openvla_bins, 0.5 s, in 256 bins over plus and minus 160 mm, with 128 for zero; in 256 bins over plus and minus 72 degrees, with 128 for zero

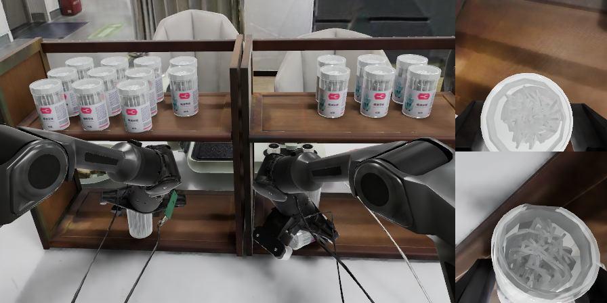R 165 153 845, 42 52 75, -63 -43 65, 53. L -178 118 852, -33 42 84, 94 7 33, 54. Camera 604, -3 -86 -50

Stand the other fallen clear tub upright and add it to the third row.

122 111 124 142 120 145 124 128 132 131 129 132 122 123
